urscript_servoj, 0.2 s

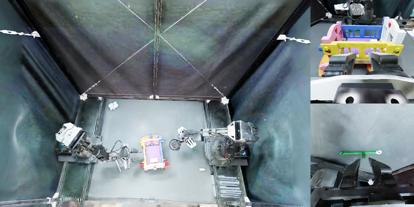R joints -10 -3 42 -11 61 -37, 79 -246 58, 15 -21 -97, 83 56 1, 26. L joints -25 8 63 -39 -60 12, -51 80 105, 14 -96 -25, -99 -15 1, 26. Camera -262 9 1215, 47 -1 -88, 2 -100 2
servoj([-0.1697, -0.0603, 0.7345, -0.1905, 1.0684, -0.6479]) # right
rq_move(149) # right
servoj([-0.4398, 0.1349, 1.0938, -0.6798, -1.0465, 0.2152]) # left
rq_move(148) # left

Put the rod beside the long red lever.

servoj([-0.1835, -0.0196, 0.7758, -0.2090, 0.9951, -0.6329]) # right
rq_move(144) # right
servoj([-0.4255, 0.1522, 1.0764, -0.6660, -1.0328, 0.2167]) # left
